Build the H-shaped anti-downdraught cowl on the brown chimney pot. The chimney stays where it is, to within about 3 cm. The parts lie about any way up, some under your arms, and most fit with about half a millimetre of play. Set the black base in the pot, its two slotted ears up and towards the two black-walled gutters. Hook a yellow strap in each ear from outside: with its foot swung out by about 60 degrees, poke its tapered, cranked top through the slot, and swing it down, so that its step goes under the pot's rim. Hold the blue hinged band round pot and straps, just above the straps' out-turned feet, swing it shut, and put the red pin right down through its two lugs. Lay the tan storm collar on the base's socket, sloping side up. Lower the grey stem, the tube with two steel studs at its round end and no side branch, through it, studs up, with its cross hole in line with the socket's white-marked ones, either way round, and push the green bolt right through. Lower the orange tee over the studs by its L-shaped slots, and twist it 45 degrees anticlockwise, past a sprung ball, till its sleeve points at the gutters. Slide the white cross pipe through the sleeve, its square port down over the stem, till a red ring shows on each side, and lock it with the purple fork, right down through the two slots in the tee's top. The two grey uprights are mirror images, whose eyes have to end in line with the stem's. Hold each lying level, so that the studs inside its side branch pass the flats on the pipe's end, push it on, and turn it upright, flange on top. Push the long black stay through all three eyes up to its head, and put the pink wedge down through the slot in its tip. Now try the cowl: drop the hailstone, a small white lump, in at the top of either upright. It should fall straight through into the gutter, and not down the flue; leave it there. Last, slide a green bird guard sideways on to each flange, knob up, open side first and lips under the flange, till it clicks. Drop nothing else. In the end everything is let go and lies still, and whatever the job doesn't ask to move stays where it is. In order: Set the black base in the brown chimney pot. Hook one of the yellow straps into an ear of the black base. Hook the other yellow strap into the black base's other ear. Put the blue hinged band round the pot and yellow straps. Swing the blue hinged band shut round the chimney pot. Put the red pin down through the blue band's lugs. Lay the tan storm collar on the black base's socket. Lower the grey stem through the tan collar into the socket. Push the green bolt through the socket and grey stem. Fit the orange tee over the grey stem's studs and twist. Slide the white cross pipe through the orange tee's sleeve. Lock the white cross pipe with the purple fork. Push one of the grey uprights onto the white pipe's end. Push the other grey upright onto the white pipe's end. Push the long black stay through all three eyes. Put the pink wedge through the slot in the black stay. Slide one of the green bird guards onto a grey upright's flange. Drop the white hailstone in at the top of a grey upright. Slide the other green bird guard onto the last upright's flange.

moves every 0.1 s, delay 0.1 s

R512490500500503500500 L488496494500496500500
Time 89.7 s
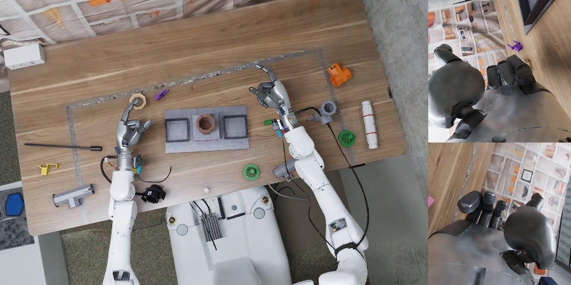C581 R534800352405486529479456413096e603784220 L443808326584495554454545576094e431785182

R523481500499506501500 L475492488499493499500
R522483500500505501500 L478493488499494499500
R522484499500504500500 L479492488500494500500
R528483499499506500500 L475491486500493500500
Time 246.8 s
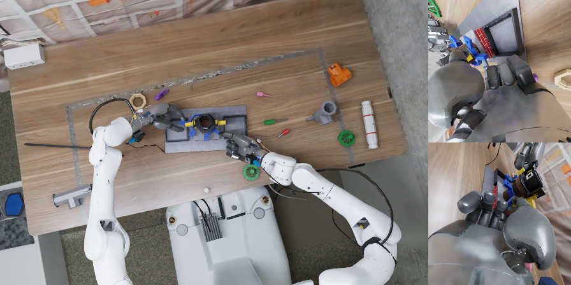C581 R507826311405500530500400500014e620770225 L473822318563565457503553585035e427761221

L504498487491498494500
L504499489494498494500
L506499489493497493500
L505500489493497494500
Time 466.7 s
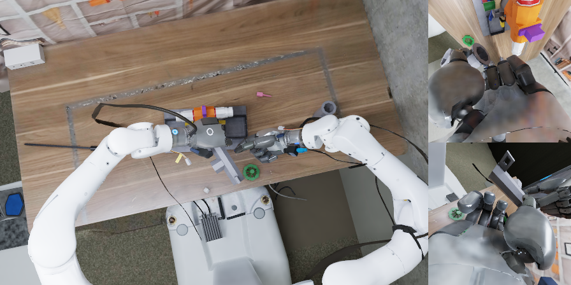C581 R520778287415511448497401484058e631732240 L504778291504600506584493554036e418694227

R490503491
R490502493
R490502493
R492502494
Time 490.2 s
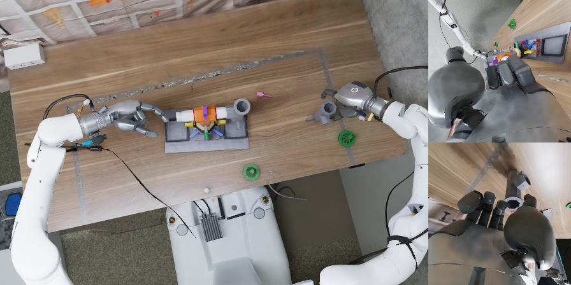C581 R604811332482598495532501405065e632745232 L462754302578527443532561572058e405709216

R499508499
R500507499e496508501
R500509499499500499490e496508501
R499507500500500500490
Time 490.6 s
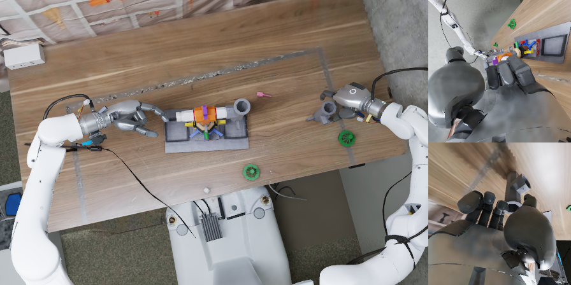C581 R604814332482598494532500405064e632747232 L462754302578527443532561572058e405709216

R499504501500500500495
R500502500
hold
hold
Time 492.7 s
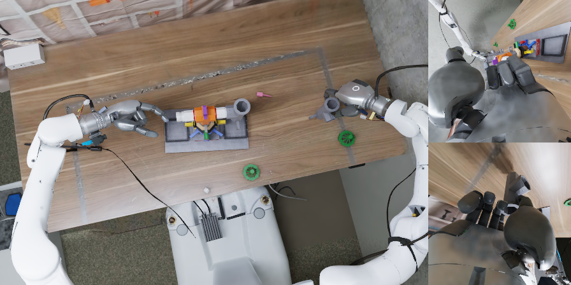C581 R603806332482598494532500405037e633744230 L462754302578527443532561572058e405709216

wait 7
R490490495500499502490 L503501497
R479482490499497504490 L507503494
R474478486499495504490 L509503493
R474480486498495504490 L508503494
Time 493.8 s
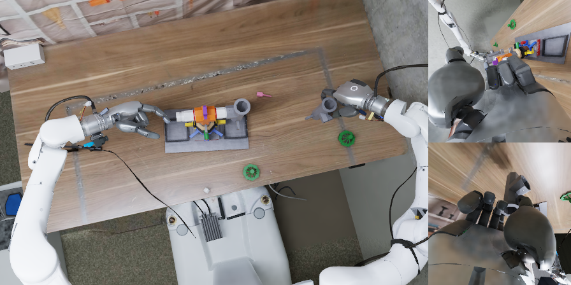C581 R598800330478597493534501406037e635743229 L464754300578527443532561573058e404709215

R475480487499495504490e502503494 L506502495
R475480487499495504490e501505494 L503502497
R473477487499496505490
R473477488499496505490
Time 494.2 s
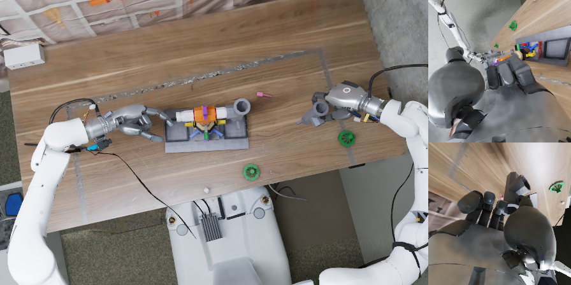C581 R588792325473596490540501408037e636743226 L466755299578527443532561572058e403708214

R475479487499496504490
R475480487499495504490e499508497
R475480487499495503490e497511499
R472477488499496505490
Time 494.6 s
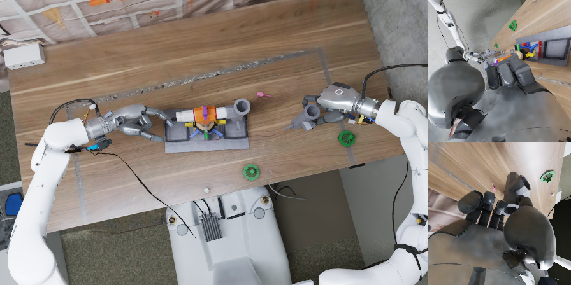C581 R578783320469594486545502411037e636743225 L466755299578527443532561572058e403708214

R472475488500496506490
R474478488499496505490
R474480488499495504490e496507503
R472479488499495504490e495509504
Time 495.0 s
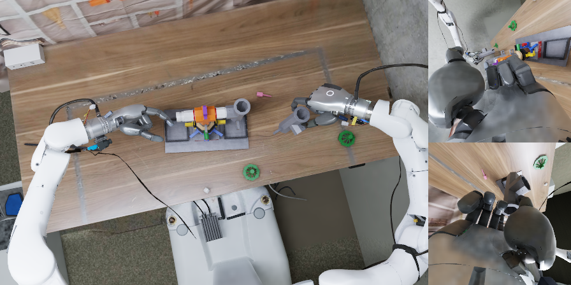C581 R568774315463591482550504413037e636745225 L466755299578527443532561572058e403708214

R470477489499495506490
R470478489500495505490
R469482489499495505490
R469483489499495505490
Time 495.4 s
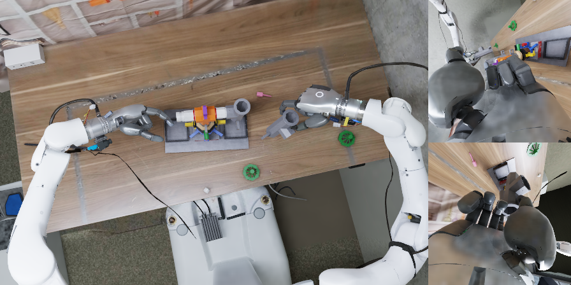C581 R556766310458588479555506417037e634747227 L466755299578527443532561572058e403708214

R468485490499495505490
R466485490499495506490
R465486490499494506490
R464487491499494506490
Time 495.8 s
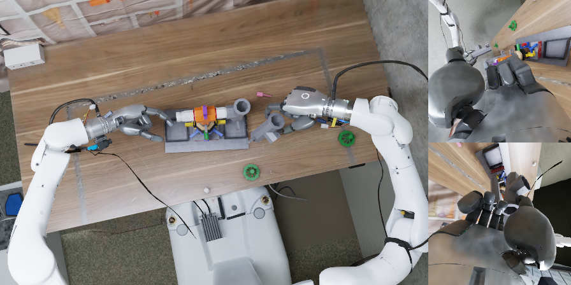C581 R544760307454585474560509420037e632749230 L466755299578527443532561572058e403708214

R463488491498494506490
R464489491498494506490
R464491492499494506490e487505514
R462492493499494506490e485506515
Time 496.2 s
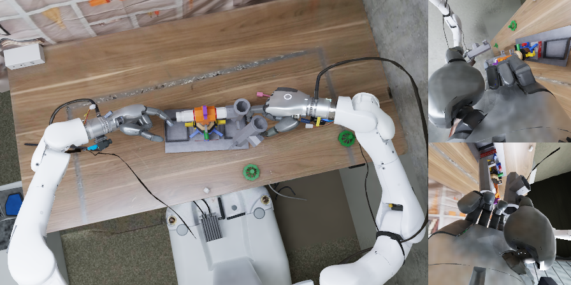C581 R531756304449580469565512425037e627752235 L466755299578527443532561572058e403708214

R463493493498494506490
R462494493498494506490
R461495495498495506490
R461496495499495506490
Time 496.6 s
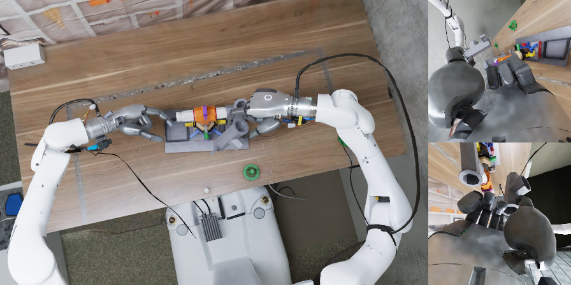C581 R517753301446576463569515430037e620755241 L466755299578527443532561572058e403708214

R462496495499494507490
R461496495498494507490
R462497495498494506490
R464497495498494506490
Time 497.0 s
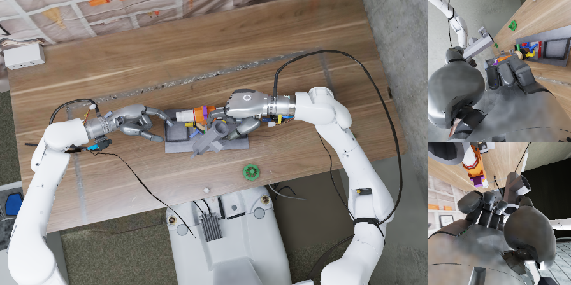C581 R503752299443570458573520434037e610759246 L466755299578527443532561572058e403708214

R468497496499495505490
R473498496499496504490
R478497497499497503490
R483498498499498503490
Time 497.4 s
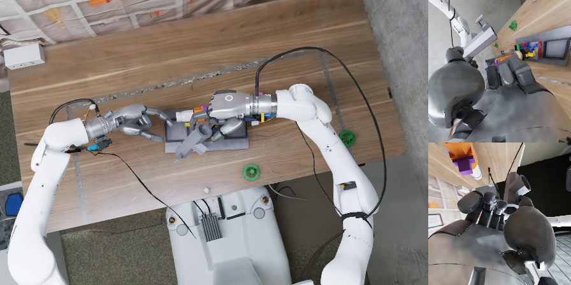C581 R492751298441566453575523439037e602761250 L466755299578527443532561572058e403708214

R486498498500498503490
R488499498
R489499499500499501490
R490499499499499501490
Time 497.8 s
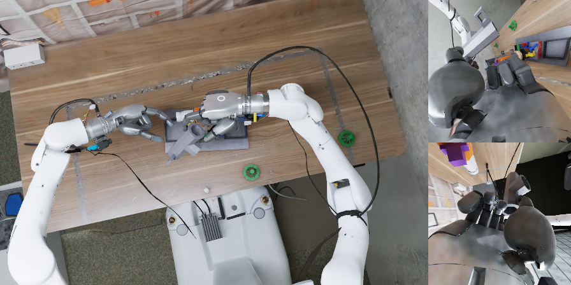C581 R487751297441564451576525440037e597762252 L466755299578527443532561572058e403708214

R491499499499498502490
R491499498
R491499498
R494499499
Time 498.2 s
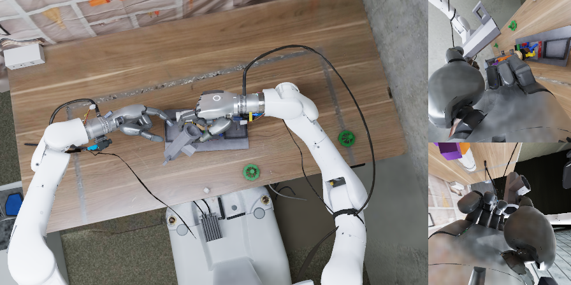C581 R484751297440563450577526441037e595762253 L466755299578527443532561572058e403708214

R497499500
hold
hold
R498500499
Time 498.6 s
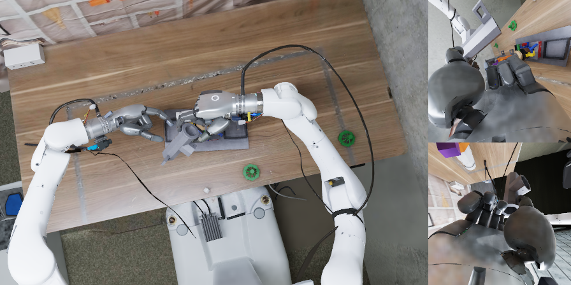C581 R483750297440563450577526441037e594762253 L466755299578527443532561572058e403708214

R498500499
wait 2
L509502496501500499500
L516504492
L513504492
L511503493
L510503494
